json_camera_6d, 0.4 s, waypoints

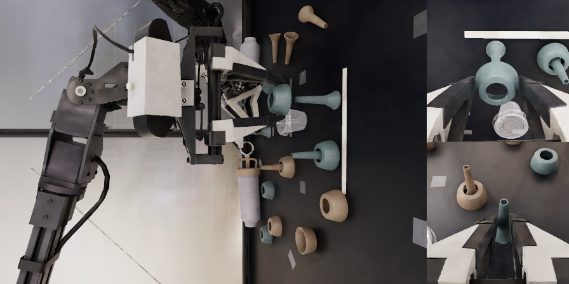R 73 -26 526, 45 89 7, -13 -1 99, 9. L 73 -50 344, 99 0 13, 0 100 1, 37. Camera 198, -99 0 -14
{"right": {"position": [0.073, -0.026, 0.526], "rotation": [-0.885, 0.450, -0.117, -0.134, -0.007, 0.991], "gripper": 0.009}, "left": {"position": [0.073, -0.050, 0.344], "rotation": [0.133, 0.009, -0.991, 0.003, 1.000, 0.009], "gripper": 0.037}}

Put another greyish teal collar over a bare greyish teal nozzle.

{"right": {"position": [0.078, -0.024, 0.528], "rotation": [-0.889, 0.442, -0.119, -0.136, -0.007, 0.991], "gripper": 0.000}, "left": {"position": [0.090, -0.051, 0.347], "rotation": [0.133, 0.009, -0.991, 0.002, 1.000, 0.009], "gripper": 0.026}}
